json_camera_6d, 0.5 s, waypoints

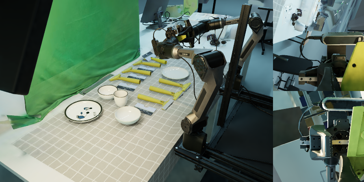R 223 -265 1225, -68 42 -60, 27 90 33, 28. L 197 -261 1228, 37 -41 84, -25 -91 -33, 56. Camera 746, 0 -86 -52
{"right": {"position": [0.223, -0.265, 1.225], "rotation": [-0.685, -0.060, 0.726, 0.271, 0.904, 0.330], "gripper": 0.028}, "left": {"position": [0.197, -0.261, 1.228], "rotation": [-0.894, 0.092, 0.438, -0.255, -0.909, -0.329], "gripper": 0.056}}

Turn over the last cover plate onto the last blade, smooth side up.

{"right": {"position": [0.223, -0.266, 1.224], "rotation": [-0.687, -0.062, 0.724, 0.267, 0.905, 0.331], "gripper": 0.023}, "left": {"position": [0.198, -0.261, 1.228], "rotation": [-0.895, 0.091, 0.438, -0.253, -0.910, -0.329], "gripper": 0.021}}
